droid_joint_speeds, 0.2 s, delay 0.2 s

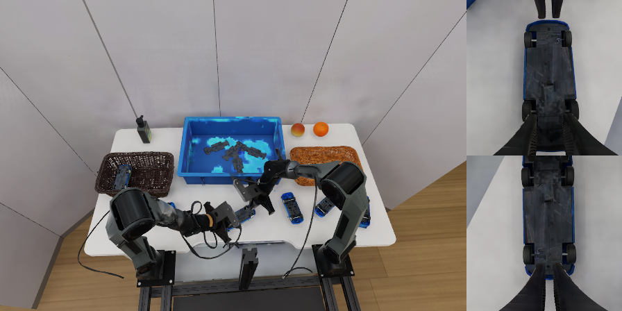R joints 38 105 -53 27 43 -98, 193 -57 71, -19 30 -93, 87 48 -2, 6. L joints -62 96 -18 1 -22 -2, 141 39 61, 29 -55 -78, -88 -47 1, 20. Camera -192 35 1018, 55 -2 -84, -4 -100 0

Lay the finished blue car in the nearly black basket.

[-0.47, 0.19, -0.92, -0.13, 0.58, 0.46, 0.54, 0.02, 0.48, -1.23, -0.20, 1.78, 0.18, 0.43]
